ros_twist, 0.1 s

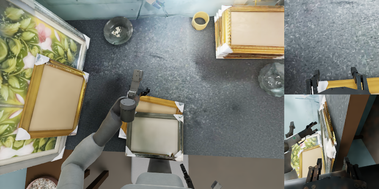R 39 -118 31, 91 39 -16, -15 -6 -99, 49. L 446 107 63, 52 -9 -85, -19 -98 -1, 71. Camera 298 4 880, 13 11 -99, 2 -99 -11

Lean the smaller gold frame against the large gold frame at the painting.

right_twist: {linear: {x: 0.092, y: 0.035, z: -0.006}, angular: {x: 0.00, y: 0.00, z: 0.00}}
right_gripper: {position: 0.050}
left_twist: {linear: {x: 0.000, y: 0.000, z: 0.000}, angular: {x: 0.00, y: 0.00, z: 0.00}}
left_gripper: {position: 0.072}
